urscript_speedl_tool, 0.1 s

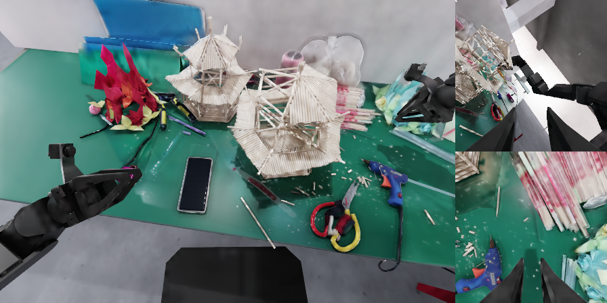R 461 417 349, -27 94 21, 59 -1 81, 19. L -167 320 135, 90 -29 31, -6 -81 -58, 34. Base. Camera 550, 0 87 50, 100 0 0

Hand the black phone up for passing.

speedl(in_tool([0.000, 0.000, 0.000, 0.00, 0.00, 0.00]), a=5) # right
rq_move(205) # right
speedl(in_tool([0.000, 0.000, 0.000, 0.00, 0.00, 0.00]), a=5) # left
rq_move(165) # left
set_base([-0.045, 0.019, 0.00])
